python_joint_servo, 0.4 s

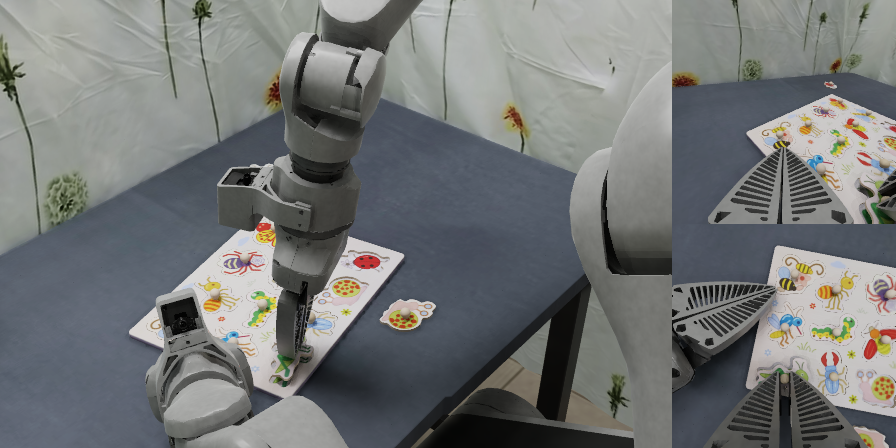R joints 28 0 -114 -90 169 -21 -62, 399 143 36, 13 5 -99, 40 -92 1, 11. L joints 98 25 -16 -123 -19 36 -35, 494 210 22, 73 -50 -46, -51 -85 12, 0. Camera -161 705 752, 54 -61 -57, -75 -66 0
right.servo_j([0.482, -0.007, -1.982, -1.572, 2.954, -0.365, -1.076])
right.gripper.move(0.011)
left.servo_j([1.706, 0.432, -0.277, -2.153, -0.335, 0.622, -0.619])
left.gripper.move(0.000)

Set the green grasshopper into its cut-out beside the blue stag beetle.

right.servo_j([0.476, 0.005, -1.984, -1.554, 2.958, -0.354, -1.075])
right.gripper.move(0.005)
